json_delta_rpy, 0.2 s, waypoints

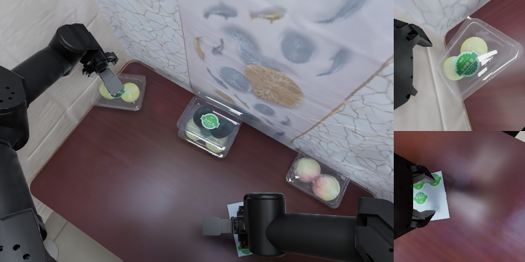R 275 -52 41, 0 -1 -100, 84 54 0, 74. L 455 627 88, 12 32 -94, -94 34 -1, 98. Camera 178 53 980, 28 18 -94, 53 -85 0

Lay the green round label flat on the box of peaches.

{"right": {"position": {"x": -1.8, "y": -1.2, "z": -24.0}, "rotation": {"roll": -0.1, "pitch": 0.2, "yaw": 0.0}, "grip": 0.71}, "left": {"position": {"x": -2.1, "y": -1.1, "z": -25.1}, "rotation": {"roll": 0.1, "pitch": 0.3, "yaw": 0.0}, "grip": 0.93}}
